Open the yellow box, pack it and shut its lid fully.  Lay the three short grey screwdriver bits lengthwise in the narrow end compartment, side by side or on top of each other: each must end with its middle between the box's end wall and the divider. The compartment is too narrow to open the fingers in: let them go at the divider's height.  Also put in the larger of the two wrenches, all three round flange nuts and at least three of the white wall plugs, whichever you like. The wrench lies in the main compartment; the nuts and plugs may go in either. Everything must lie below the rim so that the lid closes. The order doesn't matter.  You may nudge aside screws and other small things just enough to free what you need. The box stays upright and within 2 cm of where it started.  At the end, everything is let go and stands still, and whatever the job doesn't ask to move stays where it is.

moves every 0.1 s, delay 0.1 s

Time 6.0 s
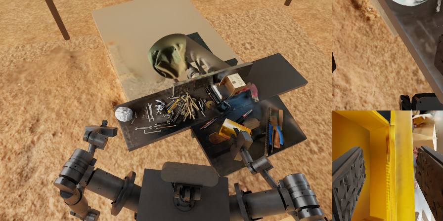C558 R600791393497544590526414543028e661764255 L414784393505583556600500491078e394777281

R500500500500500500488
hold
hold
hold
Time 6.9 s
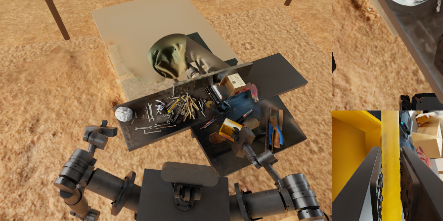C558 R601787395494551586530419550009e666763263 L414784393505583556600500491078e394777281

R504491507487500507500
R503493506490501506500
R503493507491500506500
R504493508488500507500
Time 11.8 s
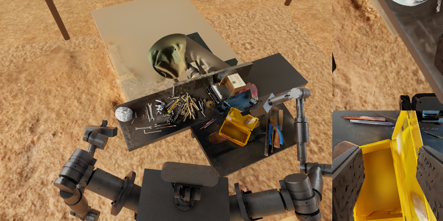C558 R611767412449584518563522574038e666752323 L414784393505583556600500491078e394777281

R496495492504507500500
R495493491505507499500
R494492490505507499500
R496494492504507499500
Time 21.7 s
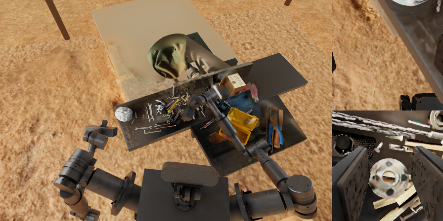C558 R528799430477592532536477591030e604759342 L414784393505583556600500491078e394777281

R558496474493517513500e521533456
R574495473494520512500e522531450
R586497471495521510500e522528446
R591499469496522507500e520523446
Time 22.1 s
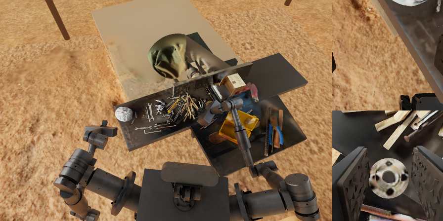C558 R554796420467589531560494580030e613771324 L414784393505583556600500491078e394777281

R589499466497522504500e517518449
R577500467498518502500e513512456
R561501471498514501500e510508465
R537501481498509500500e506504480
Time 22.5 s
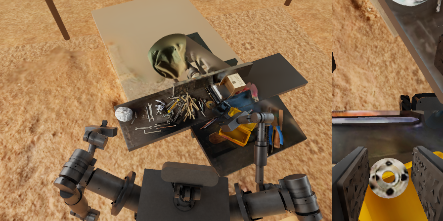C558 R589795407472589537581501559030e619778305 L414784393505583556600500491078e394777281

R515501492499504499500e502501492
R503500499
hold
hold
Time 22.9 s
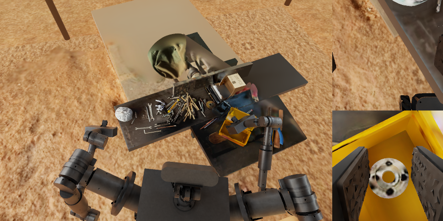C558 R596795404475589537584501554030e621779300 L414784393505583556600500491078e394777281

hold
R500505500
R500511500
R499514500
R500514500
R500513500
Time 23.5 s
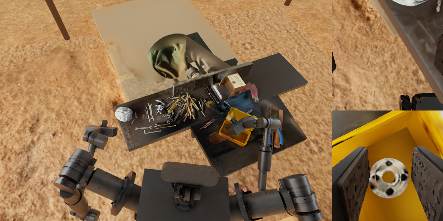C558 R596799404475589538584501554030e621780298 L414784393505583556600500491078e394777281

R500514500
R499514500
R500514500
R500508500
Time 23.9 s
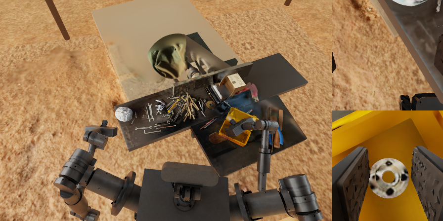C558 R596805404475589538584501554030e620780295 L414784393505583556600500491078e394777281

R500503500
R500500500500500500514
R500500500500500500507
hold
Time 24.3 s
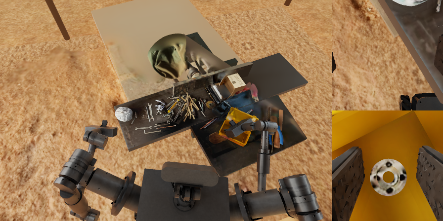C558 R596807404475589537584501554039e620780294 L414784393505583556600500491078e394777281

hold
hold
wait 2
R500495500
R500490500
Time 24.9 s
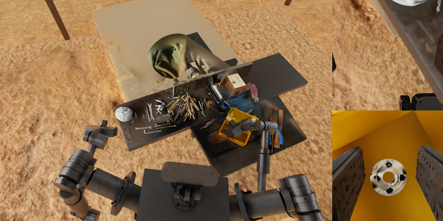C558 R596806404475589537584501554037e620780295 L414784393505583556600500491078e394777281

R500487500
R500487500
R499488500
R499488499
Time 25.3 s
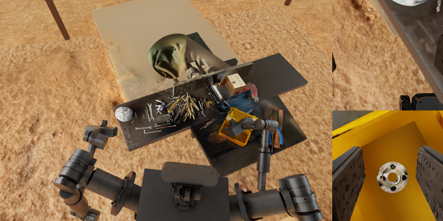C558 R595802403475589537584501555037e620780297 L414784393505583556600500491078e394777281

R498488498
R498488497
R498488496
R498489495
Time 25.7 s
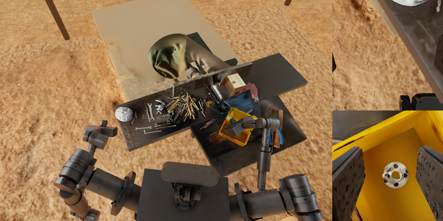C558 R594797402475589537584501555037e620780299 L414784393505583556600500491078e394777281

R497489495
R497489496
R498493498
R499498499
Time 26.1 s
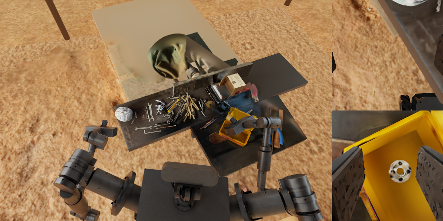C558 R593792401475589537584501555037e620780300 L414784393505583556600500491078e394777281

hold
hold
R496500504501499501500e500500502
R482500514502496502500e500498508
R464500525503492504500e499496518
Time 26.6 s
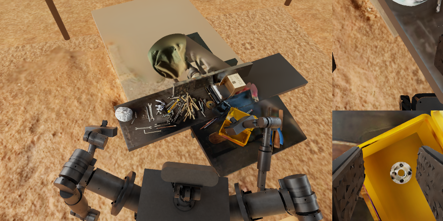C558 R592792402474589538583501555037e620779301 L414784393505583556600500491078e394777281

R446499535505489506500e499494526
R435498540506488507500e498491532
R427499542505488507500e497488537
R422499543505488507500e496484542
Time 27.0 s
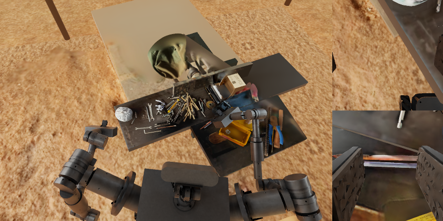C558 R568792417460583538573504568037e619776312 L414784393505583556600500491078e394777281

R424500542505489506500e495481543
R430502540505491506500e494478543
R438502540505494505500e494476541
R451503540504497503500e493475539
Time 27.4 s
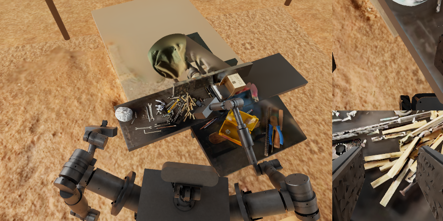C558 R537793434447576537562505578037e617768330 L414784393505583556600500491078e394777281

R463502540504499502500e493474535
R475501537504500502500e494477529
R484500534504501501500e495479524
R492499527503502501500e496484517
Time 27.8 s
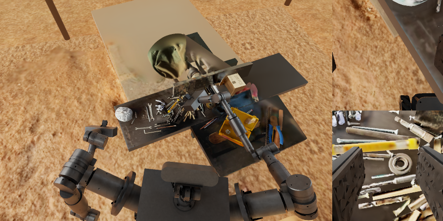C558 R523794450444572541561503579037e614758343 L414784393505583556600500491078e394777281

R496498516e498491510
R499499506e499496504
hold
hold
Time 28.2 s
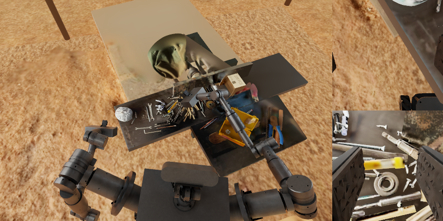C558 R521794456444571543562502578037e613754347 L414784393505583556600500491078e394777281

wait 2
R499505499
R499508499
R499508500
R499508500
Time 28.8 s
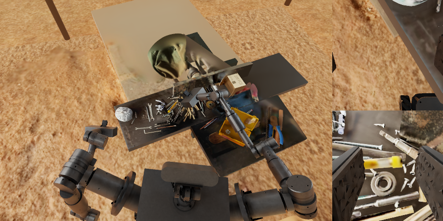C558 R521795456444571543562501578037e613755347 L414784393505583556600500491078e394777281

R499507500
R499507500
R499506500e493505495
R499506499e492505494
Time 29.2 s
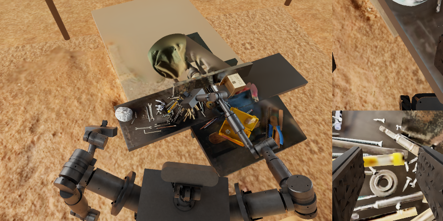C558 R521798456444571543562501578037e612755347 L414784393505583556600500491078e394777281

R499506499
R500505500
R500504500
R499504500
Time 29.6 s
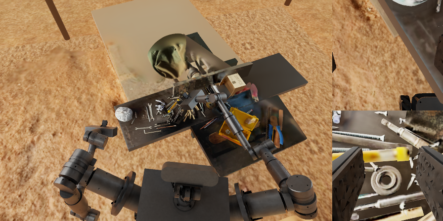C558 R520801456444571543562501579037e610756345 L414784393505583556600500491078e394777281

R499504500
R499504500
R499504499
R500504499
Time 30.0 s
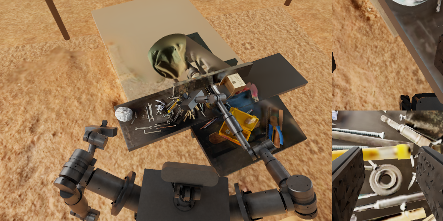C558 R520802456444571543562501578037e610757345 L414784393505583556600500491078e394777281

R500505500e494503496
R499505500e493503496
R499505499
R500503500
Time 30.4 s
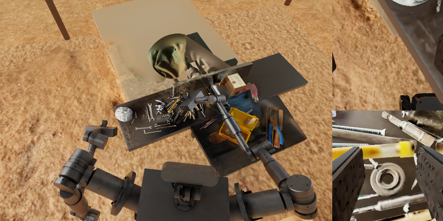C558 R520804456444571543562501579037e608757344 L414784393505583556600500491078e394777281

hold
hold
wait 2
R498504499
R497507498
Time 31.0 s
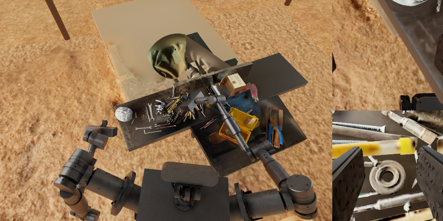C558 R520805456444571543562501579037e608758344 L414784393505583556600500491078e394777281

R498507498
R500506499
R500505500
R500505500
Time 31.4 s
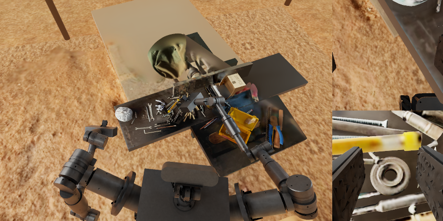C558 R519807456444571543562501578037e607758343 L414784393505583556600500491078e394777281

R500503500
hold
R500501500500501500488
R500501499500501500488
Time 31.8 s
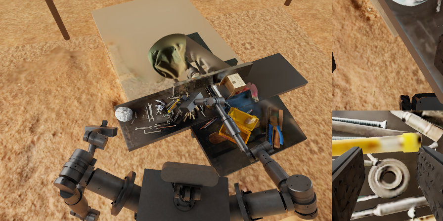C558 R519808456444570544562501578034e607758343 L414784393505583556600500491078e394777281

R500500499500500500495
R500500500500500500495
R500500500500500500495
R501495499500500500505
R502490498
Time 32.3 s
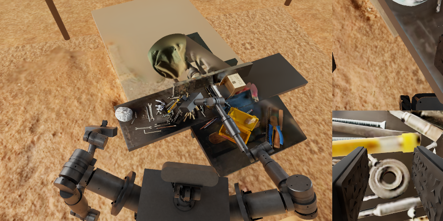C558 R519807456444570544562501578031e607758343 L414784393505583556600500491078e394777281

R502489499
R502488500e498501498
R501488500e497501498
R499488499
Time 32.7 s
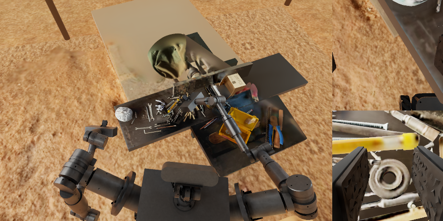C558 R520804455444571543562501578031e607759342 L414784393505583556600500491078e394777281

R499487500
R499487500
R500488500
R500487501
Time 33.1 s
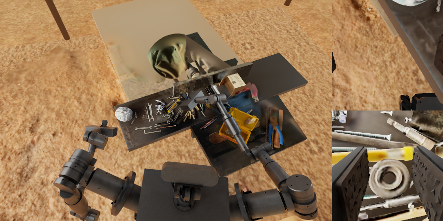C558 R520800454444571543562502578031e607758343 L414784393505583556600500491078e394777281

R500488501
R500487501
R500492500
R500497500
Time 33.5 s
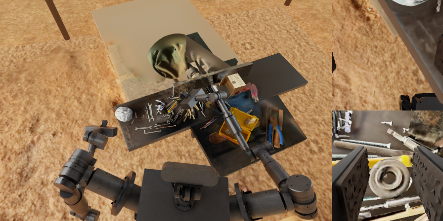C558 R519795454444571543562502578031e608757344 L414784393505583556600500491078e394777281

hold
hold
R502500499e501501499
R505501493499501500500e502506494
R510501485498501500500e504511487
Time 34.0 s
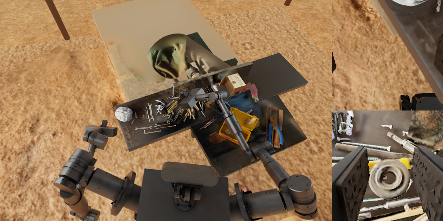C558 R520794454444571543562501578031e608758343 L414784393505583556600500491078e394777281

R518502479497502500500e506517480
R526503474496504500500e508521474
R535503471496506500500e509523468
R544503469496508499500e510524463
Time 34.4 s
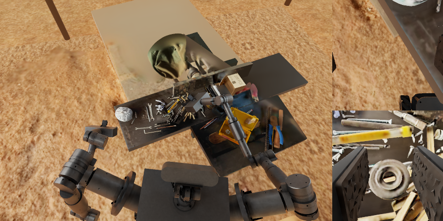C558 R529794445446573543566505575031e611765334 L414784393505583556600500491078e394777281

R555503466496510499500e510524458
R564502464496512498500e509522455
R572503461495515496500e508520454
R575502459494517496500e507517454
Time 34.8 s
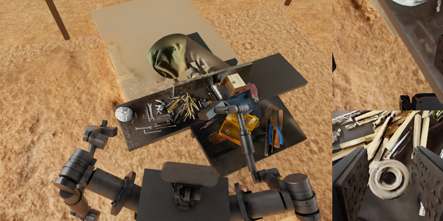C558 R554795430455577546577507563031e615774317 L414784393505583556600500491078e394777281

R577501457495518495500e506514454
R574501456495517495500e505510456
R570501455495517495500e504508459
R562499457496516495500e503505464
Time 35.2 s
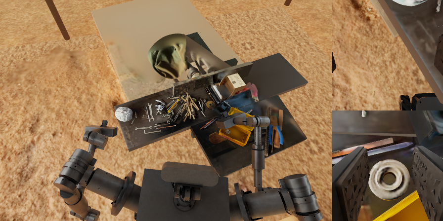C558 R585795413473583549591505541031e618780299 L414784393505583556600500491078e394777281

R550498462496513495500e502503471
R537498471497510496500e501502479
R521499483499506498500e500501487
R507500494e500500495
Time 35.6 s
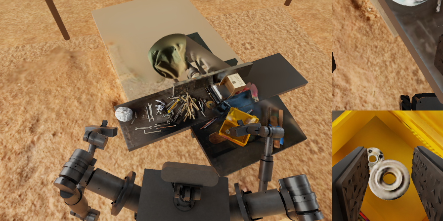C558 R604794399487586549597501524031e618781288 L414784393505583556600500491078e394777281

hold
hold
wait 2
R500505500
R500510500
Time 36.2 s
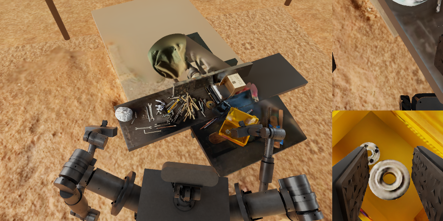C558 R605794398488586549597501523031e618781286 L414784393505583556600500491078e394777281

R500511499
R500511499
R500512500
R500512500
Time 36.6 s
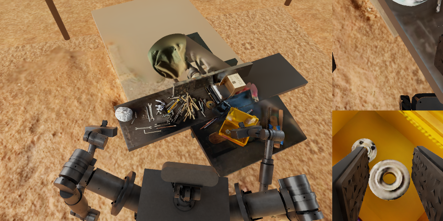C558 R606798398488586549598501522031e618781283 L414784393505583556600500491078e394777281

R499512500
R499511500
R500511499
R500512499
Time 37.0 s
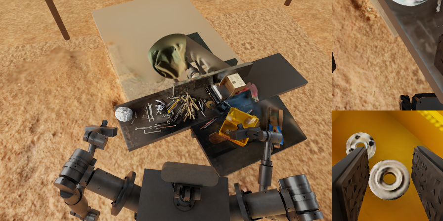C558 R606803398488586549598501522031e617782281 L414784393505583556600500491078e394777281

R500507500
R500502500
R500500500500500500514
R500500500500500500507
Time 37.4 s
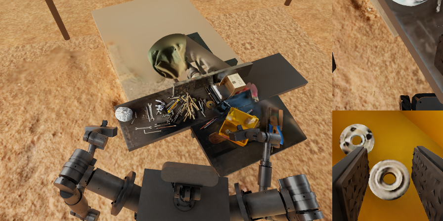C558 R606806398488587549598501522035e617782279 L414784393505583556600500491078e394777281

hold
hold
hold
hold
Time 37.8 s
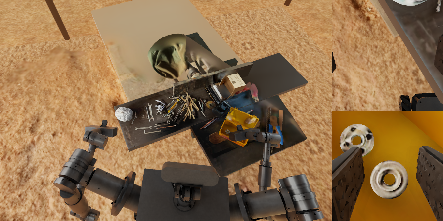C558 R606806398488587549598501522038e617782279 L414784393505583556600500491078e394777281

hold
R500495500
R500490500
R500489500
R500489500
R500488500500500500483
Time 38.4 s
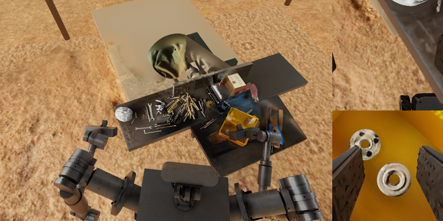C558 R605803397487587548597501523038e617782281 L414784393505583556600500491078e394777281

R500488500500500500483
R500488501500500500494
R500488501
R500488500
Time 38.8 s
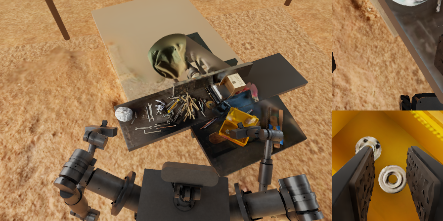C558 R605798397487587548597501523022e617782284 L414784393505583556600500491078e394777281

R500489500
R500494500
R500498500
hold
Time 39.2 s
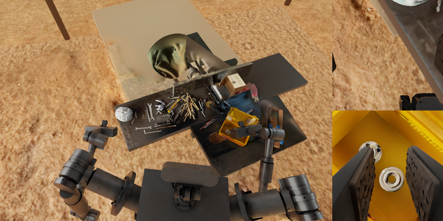C558 R605795397487587548597501523022e618781286 L414784393505583556600500491078e394777281

hold
R490499511502498501500e503500507
R463497538507493502500e509498522
R433496563511489504500e515495539
R415497572514487505500e518491549
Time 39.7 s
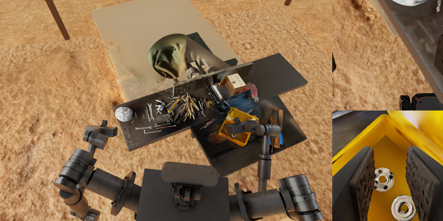C558 R595793408482583553596502529022e620781292 L414784393505583556600500491078e394777281

R418500566513488504500e519488550
R436502552510490503500e516486545
R463501533506494502500e511490529
R486499512503498501500e504496511
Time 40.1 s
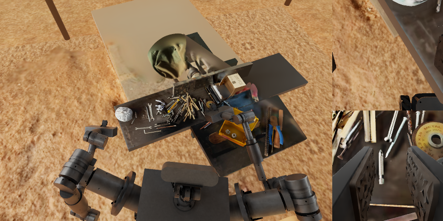C558 R564793433468571562590502544022e627776310 L414784393505583556600500491078e394777281

R499500503
hold
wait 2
R498506500
R497511501
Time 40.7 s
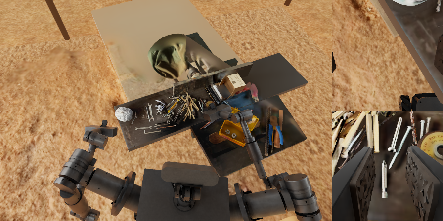C558 R562793435467570563590501545022e628776312 L414784393505583556600500491078e394777281

R497513501
R497513501
R497513501500499500500
R498512501
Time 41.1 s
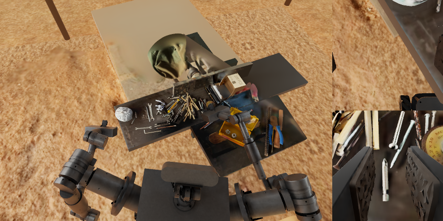C558 R562798436468570563590501544022e627776311 L414784393505583556600500491078e394777281

R497513500
R497513501
R498511500
R499508500500499500500
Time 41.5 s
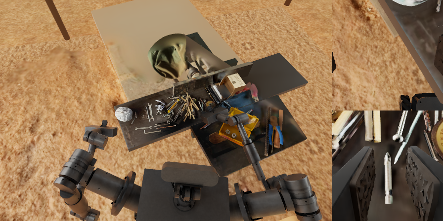C558 R561804436467570563589502545022e627776310 L414784393505583556600500491078e394777281

R499507500
R500507500
R500506500
R500506500
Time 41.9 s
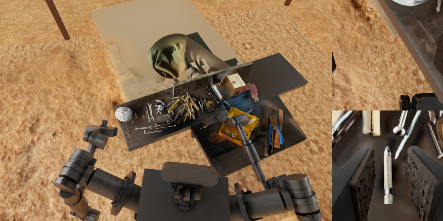C558 R561807436467570563589501545022e627777309 L414784393505583556600500491078e394777281

R500504500
hold
R499500500500500500483
R499500500500500500483
